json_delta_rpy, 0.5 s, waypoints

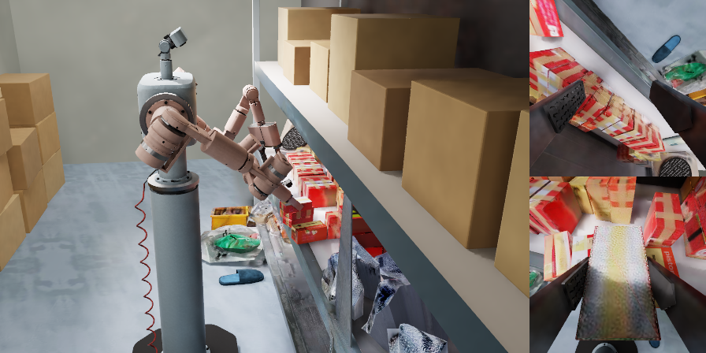R 458 23 115, 71 20 -68, 26 -96 0, 61. L 429 406 161, 29 -3 -96, -64 74 -21, 82. Camera 85 -1768 893, 13 93 -34, 99 -14 0

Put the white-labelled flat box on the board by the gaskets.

{"right": {"position": {"x": 14.6, "y": -159.9, "z": -25.5}, "rotation": {"roll": -0.7, "pitch": 0.0, "yaw": -24.8}, "grip": 0.24}, "left": {"position": {"x": -0.2, "y": 0.2, "z": -0.2}, "rotation": {"roll": -0.1, "pitch": 0.0, "yaw": 0.0}}}
